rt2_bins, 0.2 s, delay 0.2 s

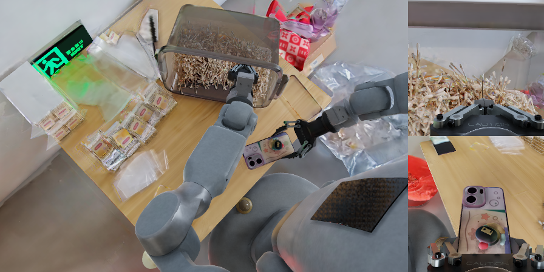R 205 -180 61, 31 64 -70, 90 -43 1, 75. L 474 -316 106, 50 -73 -46, -83 -56 0, 1. Camera 220 135 994, 18 -19 -97, -71 -70 0

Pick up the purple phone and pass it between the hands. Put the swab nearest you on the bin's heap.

0 132 133 129 127 128 137 108 126 127 127 128 129 127 255
